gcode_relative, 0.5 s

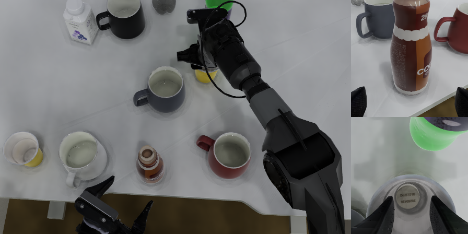R 480 -68 71, 34 3 -94, 14 -99 1, 35. L 158 81 77, 80 -43 -43, -48 -88 0, 87. Camera 20 -22 891, 36 2 -93, 6 -100 0

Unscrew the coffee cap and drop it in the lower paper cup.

T1 G91 G1 X-31.2 Y-6.2 Z65.0 A0.7 B-4.2 C-0.3 S34.2
T2 G91 G1 X0.0 Y0.0 Z0.0 A0.0 B0.0 C0.0 S87.8
